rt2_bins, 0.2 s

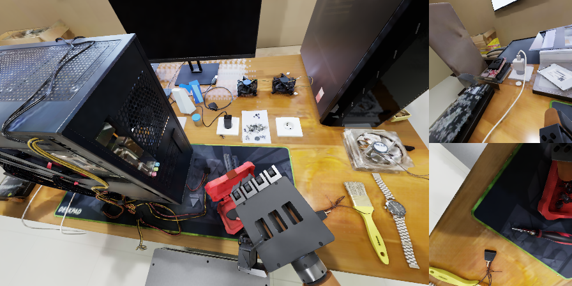R 369 -165 38, 19 -6 -98, -98 2 -19, 37, tips -96 -77 146, -95 -114 150, -71 -131 148, -37 -90 42, -19 -109 35. L 510 471 113, 53 48 -70, 82 -51 27, 97, tips -95 63 158, -137 165 150, -113 186 147, -37 90 43, -19 109 34. Camera 283 -124 499, 51 17 -84, 12 -98 -12

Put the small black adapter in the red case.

0 129 126 136 128 128 128 193 128 128 128 128 128 128 128 128 128 128 128 128 128 128 128 128 128 128 128 128 128 93 128 128 128 128 128 128 128 128 128 128 128 128 128 128 128
